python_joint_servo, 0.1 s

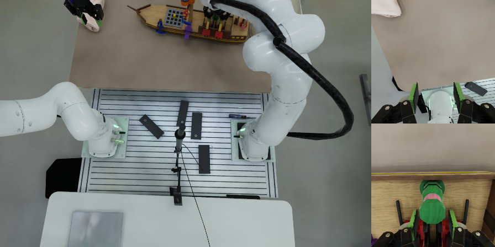R joints 53 20 -34 -107 13 122 25, 569 -171 67, 0 0 -100, -16 -99 0, 52. L joints -54 -41 38 -132 23 96 -17, 387 381 252, 0 0 -100, -17 -98 1, 60. Camera -240 -26 1003, 25 0 -97, 3 -100 1
right.servo_j([0.920, 0.356, -0.588, -1.867, 0.230, 2.128, 0.433])
right.gripper.move(0.052)
left.servo_j([-0.950, -0.716, 0.667, -2.297, 0.409, 1.670, -0.293])
left.gripper.move(0.060)

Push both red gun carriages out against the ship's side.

right.servo_j([0.926, 0.345, -0.588, -1.881, 0.228, 2.135, 0.438])
